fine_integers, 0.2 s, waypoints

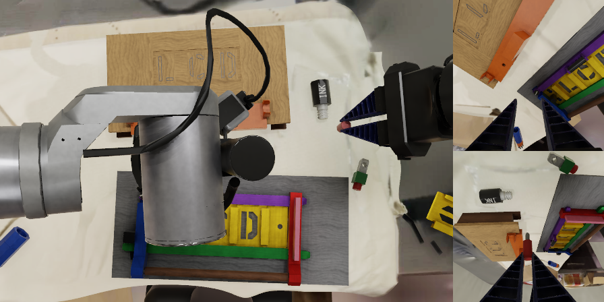R 399 -193 164, -3 46 -89, -100 -5 1, 14. L 349 69 145, 11 10 -99, -76 -63 -15, 38. Camera 304 1 749, 10 -3 -100, 0 -100 3
39908,-19266,16444,-20058,19157,4947,1357,34897,6850,14462,-27182,12745,-813,3778

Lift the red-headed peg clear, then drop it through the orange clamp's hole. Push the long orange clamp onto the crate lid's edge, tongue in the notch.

39912,-19273,16447,-20060,19138,4924,0,32891,8190,14430,-28288,10720,-1485,3796
